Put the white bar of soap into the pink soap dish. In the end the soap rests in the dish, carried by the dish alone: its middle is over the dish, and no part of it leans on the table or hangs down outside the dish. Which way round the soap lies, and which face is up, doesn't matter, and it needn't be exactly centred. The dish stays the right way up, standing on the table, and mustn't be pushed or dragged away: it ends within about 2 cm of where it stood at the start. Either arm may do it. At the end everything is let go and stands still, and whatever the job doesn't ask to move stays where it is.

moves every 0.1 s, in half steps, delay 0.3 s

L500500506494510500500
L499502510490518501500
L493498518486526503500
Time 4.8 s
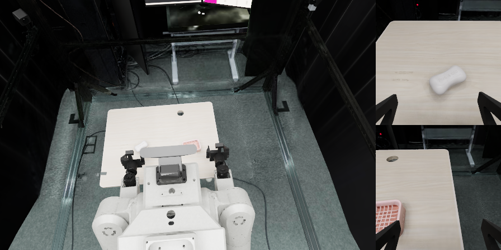C559 R538820404493538592600501507089e543807245 L410821393490539592599501511089e432806236

L488498521484530505500
L488502525484532505500
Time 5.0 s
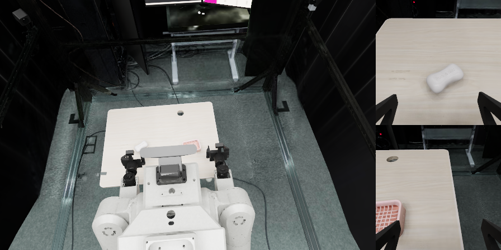C559 R538820404493537592600501507089e543807245 L411822394494542591600500506089e429807237

L486504527483532507500
L486506525483532507500
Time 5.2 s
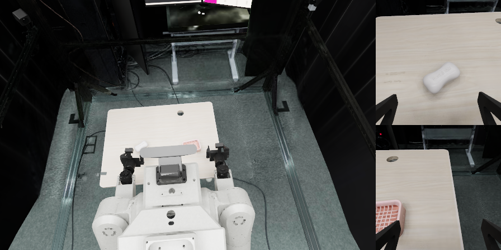C559 R538820404493537592600501507089e543807245 L411821395503546589600500496089e421808240

L486506527483532509500
L486508527483532509500
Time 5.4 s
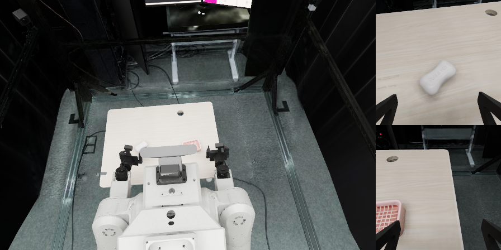C559 R538820404493537592600501507089e543807245 L410822398513551585599500485089e411808244

L488510527483534511500e375466565
L490512525483534511500e377458569
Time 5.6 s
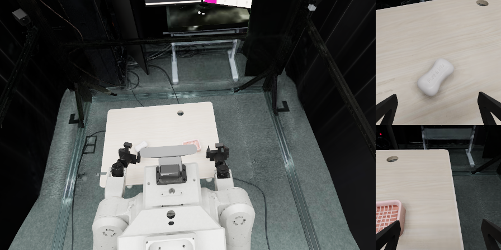C559 R538820404493537592600501507089e543807245 L409823400522556580596500473089e400807249

L488516523483536513500e380450573
L486518525483536515500e386444580
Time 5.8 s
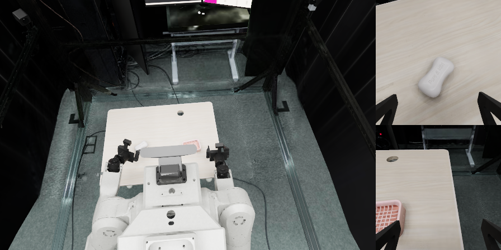C559 R538820404493537592600501507089e543807245 L408823403531562572592500460089e387804257

L484518527483536517500e394442584
L485508519489524511500e427456561
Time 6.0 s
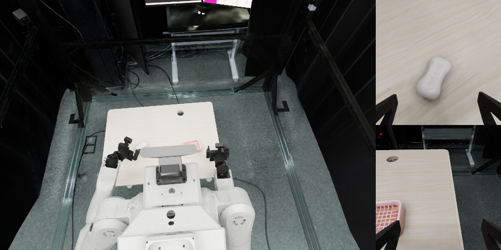C559 R538820404493537592600501507089e543807245 L409825405536565567588500453089e380802261

L485506519493520512500e442462552
L491510513493518512500
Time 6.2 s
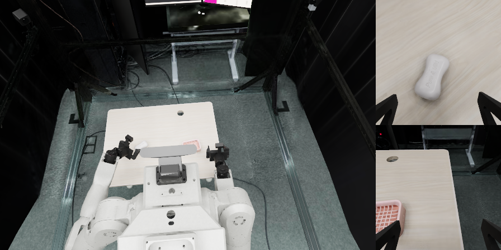C559 R538820404493537592600501507089e543807245 L409827407542571556580499440089e368796269

L503518508489520509500
L493506512495510508500
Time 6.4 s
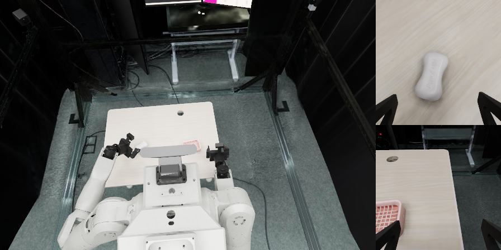C559 R538820404493537592600501507089e543807245 L407827409543574552576501435089e362792275

L491502513497510508500
L498510506495516510500
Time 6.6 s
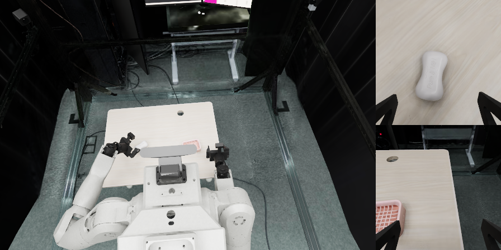C559 R538820404493537592600501507089e543807245 L409829409546576546572499430089e360790278

L502516504493518510500
L495508510497512508500
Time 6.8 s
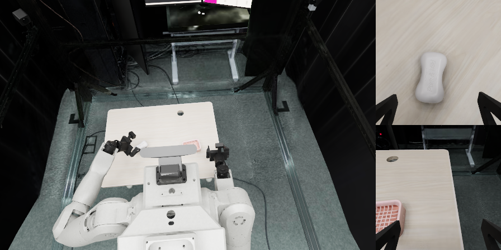C559 R538820404493537592600501507089e543807245 L409829410546578543569499427089e357788282

L491502509502504506500
L494502502e490488505
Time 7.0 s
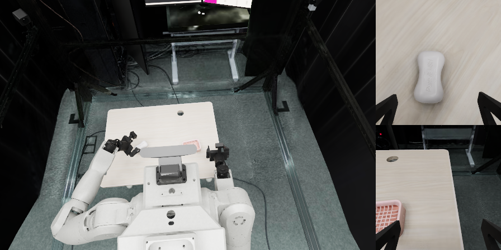C559 R538820404493537592600501507089e543807245 L410831410547580537563498422089e356787285

L498504496e492490501
L498504494
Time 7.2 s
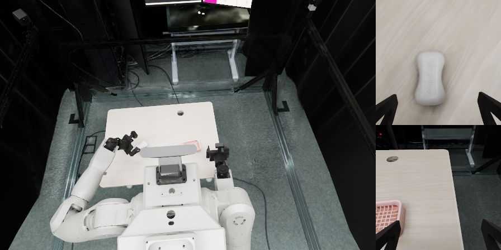C559 R538820404493537592600501507089e543807245 L410831411547581536562499421089e355786287

L498504498
L500506496
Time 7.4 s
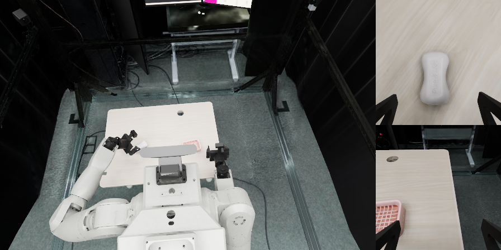C559 R538820404493537592600501507089e543807245 L409831412546581537562500421089e354785288

hold
L501522508498502500479
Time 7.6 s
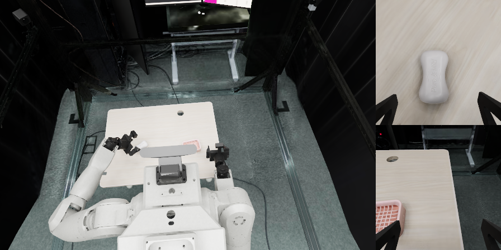C559 R538820404493537592600501507089e543807245 L409831411546581536562500421089e354785287

L501544516498502500479
L510560525498500502491
L526558528
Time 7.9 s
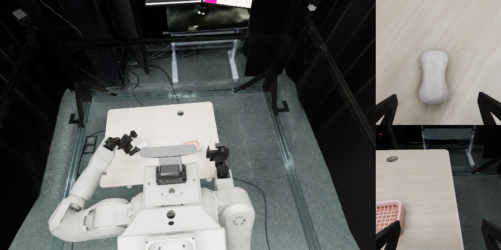C559 R538820404493537592600501507089e543807245 L409832411546581536561500421083e354785288

L534546527
L528538522
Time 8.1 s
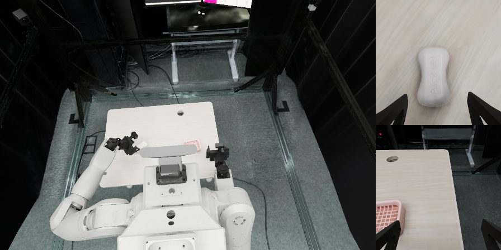C559 R538820404493537592600501507089e543807245 L409837412546582534561499421066e355786289

L517526517
L513520515
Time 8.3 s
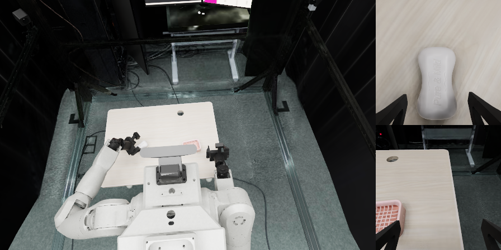C559 R538820404493537592600501507089e543807245 L412845415546582534561499421067e359789292

L505512508502500500460
L502504504502500500460
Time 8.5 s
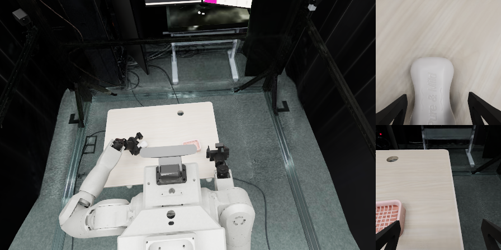C559 R538820404493537592600501507089e543807245 L415846416547582534561499420067e361791293

L502500502500500500460
L504500502500500500460
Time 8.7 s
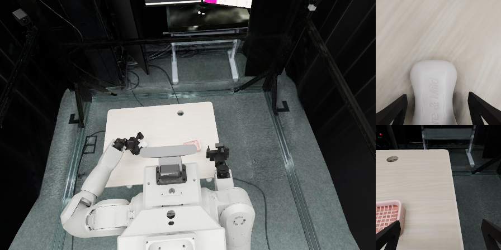C559 R538820404493537592600501507089e543807245 L415848417546582534561499421060e362792294

L502500502500500500460
L502500502500500500460
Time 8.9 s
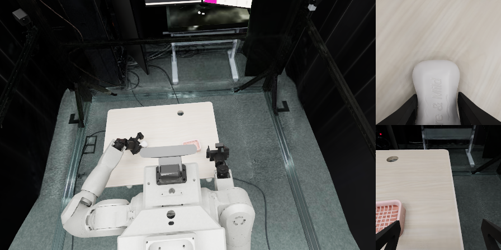C559 R538820404493537592600501507089e543807245 L415848418546582535561499421045e362792294

L504478502
L504458500
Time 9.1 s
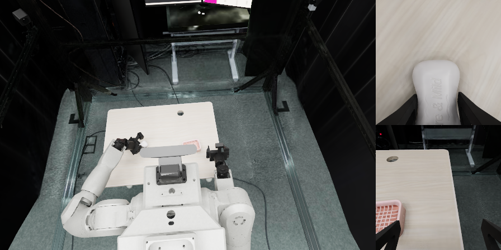C559 R538820404493537592600501507089e543807245 L415848418546582535561499421045e362792294

L528434500502504500490
L548416502502508500490
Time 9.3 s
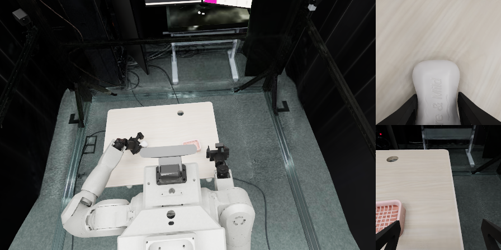C559 R538820404493537592600501507089e543807245 L415848418546582535561499421045e362792295

L564428505502512500490
L570450507504512500490
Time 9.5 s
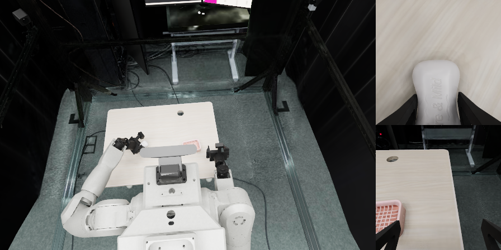C559 R538820404493537592600501507089e543807245 L417845417546582534561499421045e362792295

L570470501502512500490
L552480500500508498490
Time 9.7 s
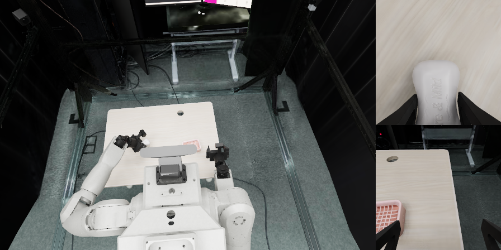C559 R538820404493537592600501507089e543807245 L424835418547582533558499418045e361791298

L556484498500508498490
L564482501502510500490
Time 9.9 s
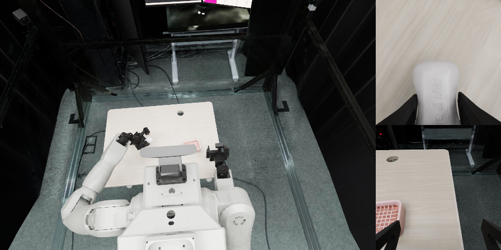C559 R538820404493537592600501507089e543807245 L428833418547582532555501417045e362791300

L574476503502512500490
L560478502502510498490
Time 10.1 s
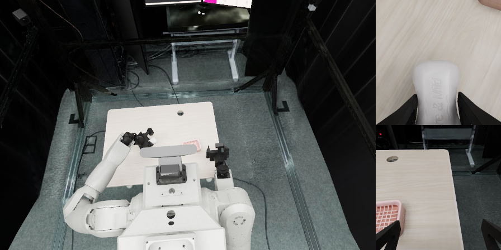C559 R538820404493537592600501507089e543807245 L434833416549582529552499415045e363791302

L556484504502508498490
L562490501500510498490
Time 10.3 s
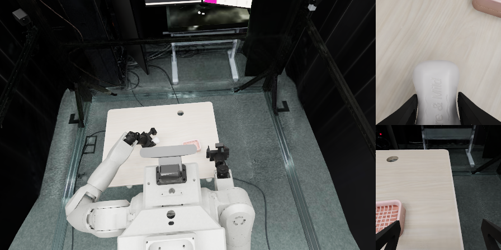C559 R538820404493537592600501507089e543807245 L442831417550582527549500413045e366792305

L572488501500512498490
L558486504500508498490
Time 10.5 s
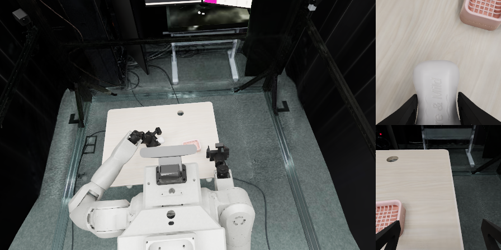C559 R538820404493537592600501507089e543807245 L446830416551582526546500411045e367793307

L558488502502508500490
L564492501502510500490
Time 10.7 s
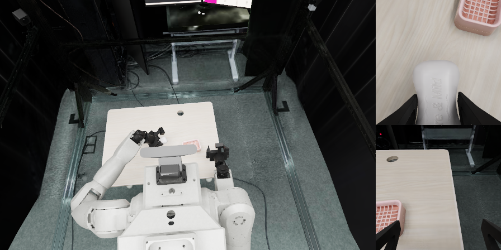C559 R538820404493537592600501507089e543807245 L454830416552582524543499409045e370794310

L572490503502510500490
L558490502500508498490
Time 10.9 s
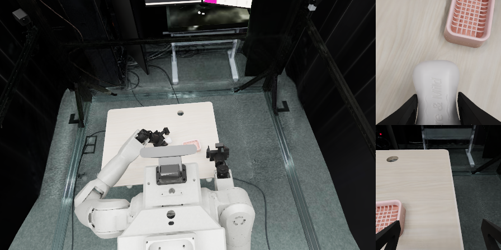C559 R538820404493537592600501507089e543807245 L460829416553582522540499408045e373795313

L560492500500508498490
L564496501500510500490
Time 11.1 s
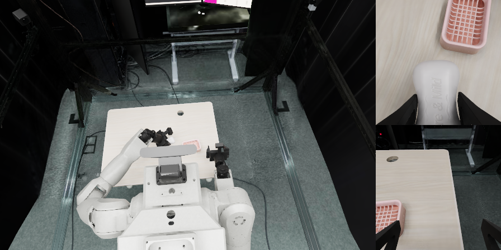C559 R538820404493537592600501507089e543807245 L466829416553582521537500407045e376796316

L572496505500512500490
L558492504500508498490
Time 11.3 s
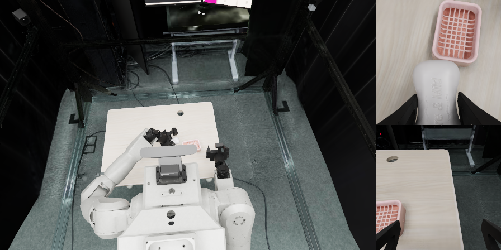C559 R538820404493537592600501507089e543807245 L471829415554582519534500406045e378796318

L558496502502508498490
L560504500500510498490
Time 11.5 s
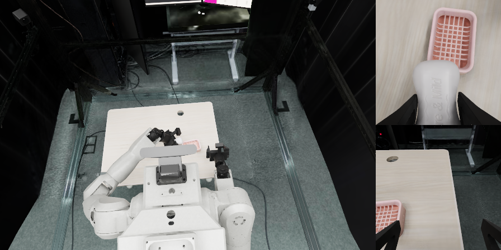C559 R538820404493537592600501507089e543807245 L478829416554582517530499405045e382797322

L560506504500510500490
L554502504500508498490
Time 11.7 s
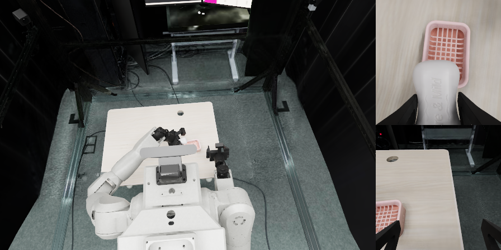C559 R538820404493537592600501507089e543807245 L485828415556582515527500404045e385797324

L536496503
L522506502
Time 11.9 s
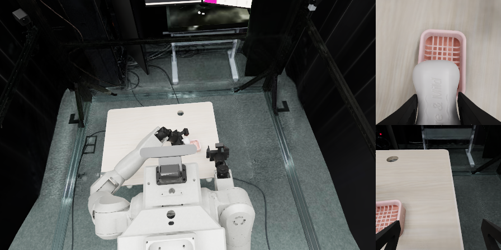C559 R538820404493537592600501507089e543807245 L488830415555582514525499403045e388798326

L514516503
L512520503500502500490
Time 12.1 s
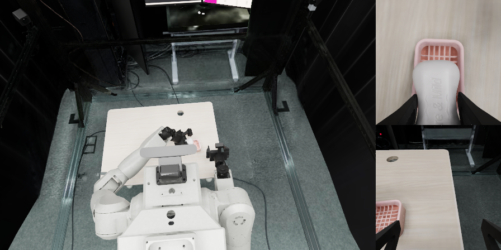C559 R538820404493537592600501507089e543807245 L493831415556582512523499403045e391798328

L510518503
L512514499
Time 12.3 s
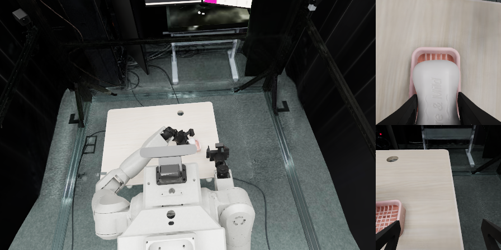C559 R538820404493537592600501507089e543807245 L495831415557581512522499402045e392799329

L512508499
L510510499
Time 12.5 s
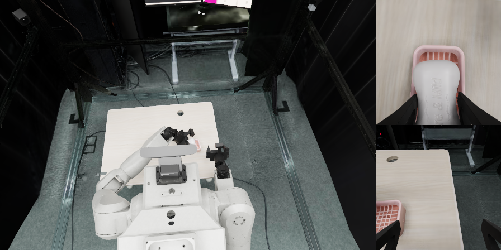C559 R538820404493537592600501507089e543807245 L495833416556582511522499402045e393799329

L510512501
L508510501
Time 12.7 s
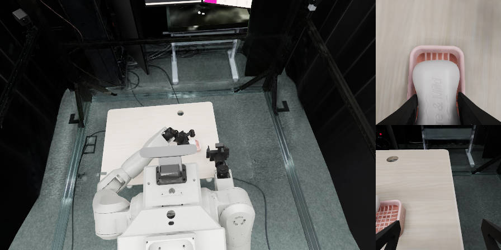C559 R538820404493537592600501507089e543807245 L497835415556582511521498402045e394799329

L506504498
hold
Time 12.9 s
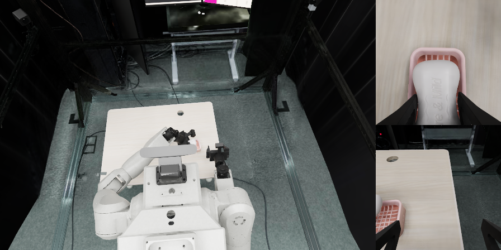C559 R538820404493537592600501507089e543807245 L498835416557582512521499402044e395800329

hold
hold
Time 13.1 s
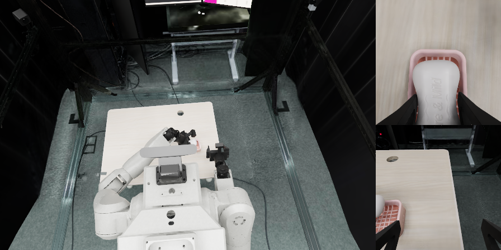C559 R538820404493537592600501507089e543807245 L498836416557582511521499402044e396800329

L506508500502506500490
L514518501504512500490
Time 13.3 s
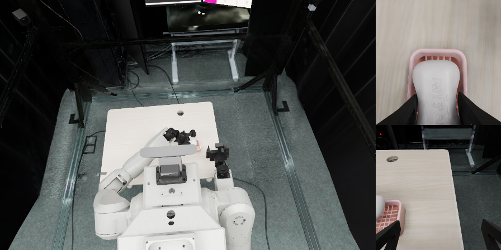C559 R538820404493537592600501507089e543807245 L498836416556582511521499402044e396800329

L514526501502510500490
L508524507
L506520504
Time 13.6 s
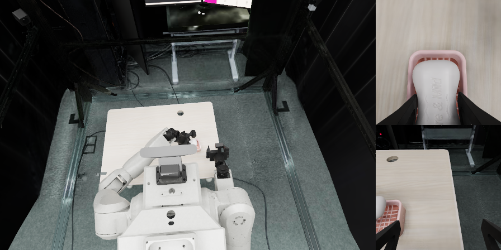C559 R538820404493537592600501507089e543807245 L500838415557582510517501402044e396800329

L506516500
L504508498500500500514
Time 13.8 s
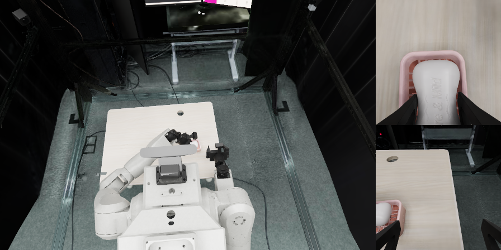C559 R538820404493537592600501507089e543807245 L500842416557582509516500401044e397800330

L502502500500500500511
L502500500500500500510
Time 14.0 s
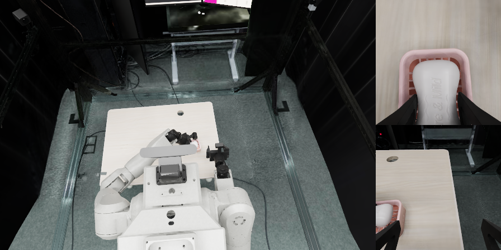C559 R538820404493537592600501507089e543807245 L500843416557582509516500401044e398800330

hold
hold
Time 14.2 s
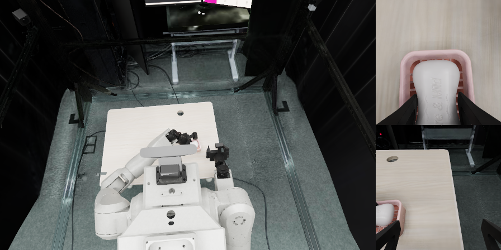C559 R538820404493537592600501507089e543807245 L501843416557582509516501401053e398800330

hold
hold
